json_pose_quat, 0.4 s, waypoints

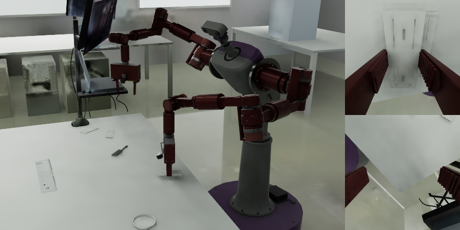R 545 -507 191, 1 1 -100, 73 -69 0, 92. L 634 188 36, 0 0 -100, -43 -90 0, 38. Base. Camera 1338 1547 848, -44 -83 -34, -88 47 0
{"right": {"position": [0.545, -0.507, 0.191], "rotation": [0.001, -0.918, -0.396, -0.007], "gripper": 0.092}, "left": {"position": [0.634, 0.188, 0.036], "rotation": [0.001, -0.975, 0.221, -0.001], "gripper": 0.038}, "base": [0.000, 0.000, 0.000]}

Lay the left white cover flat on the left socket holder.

{"right": {"rotation": [0.001, -0.919, -0.395, -0.008]}, "left": {"position": [0.627, 0.173, 0.031], "rotation": [0.001, -0.975, 0.223, -0.001], "gripper": 0.027}}
